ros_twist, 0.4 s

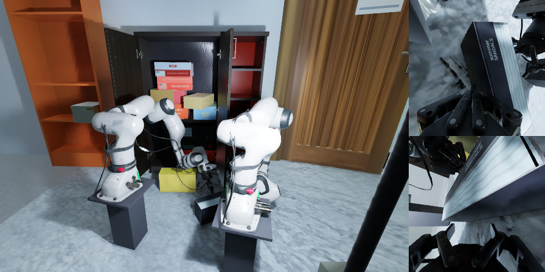R 244 -203 81, -9 84 -53, 36 -47 -81, 86. L 361 -91 91, -31 -41 -86, -81 -35 46, 1. Camera -730 -333 921, 91 26 -33, 27 -96 1

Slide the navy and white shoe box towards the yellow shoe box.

right_twist: {linear: {x: 0.018, y: 0.014, z: -0.001}, angular: {x: -0.01, y: -0.01, z: -0.01}}
right_gripper: {position: 0.086}
left_twist: {linear: {x: -0.016, y: -0.013, z: 0.000}, angular: {x: 0.00, y: 0.00, z: 0.00}}
left_gripper: {position: 0.000}
